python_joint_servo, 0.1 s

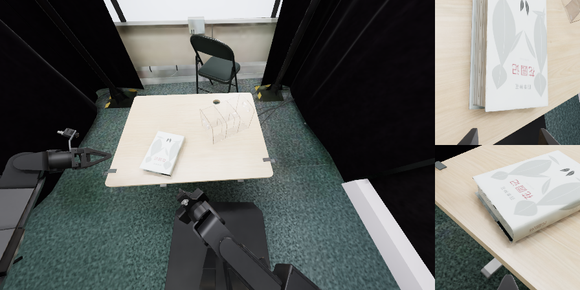R joints 21 2 52 -101 15 -5 19, 292 150 124, 63 68 -38, 73 -68 0, 0. L joints -13 -45 18 75 91 -33 -75, 415 446 156, 41 -66 -63, -15 -73 67, 37. Torso joints 80. Base. Camera 216 25 620, 48 -1 -88, 0 -100 1
right.servo_j([0.363, 0.028, 0.910, -1.762, 0.266, -0.079, 0.328])
right.gripper.move(0.000)
left.servo_j([-0.224, -0.787, 0.316, 1.310, 1.593, -0.573, -1.310])
left.gripper.move(0.037)
torso.move(0.080)
base.move(0.000, 0.000, 0.000)

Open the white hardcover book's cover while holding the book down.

base.move(0.010, -0.001, -0.001)
